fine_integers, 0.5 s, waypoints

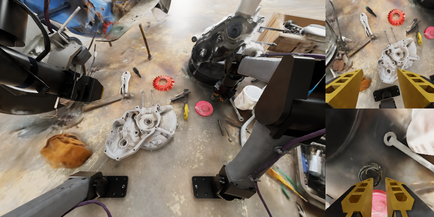R 417 -336 43, 14 -16 -98, -79 -61 -1, 21. L 259 207 293, 45 -12 -89, -26 -97 0, 67. Camera 53 -19 531, 51 1 -86, 0 -100 -1
41725,-33608,4326,27295,-13488,3045,2083,25913,20677,29265,29615,-3886,7289,6703

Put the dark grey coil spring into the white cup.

41996,-34041,2766,27305,-13467,2870,2200,25911,20676,29262,29614,-3888,7283,6756
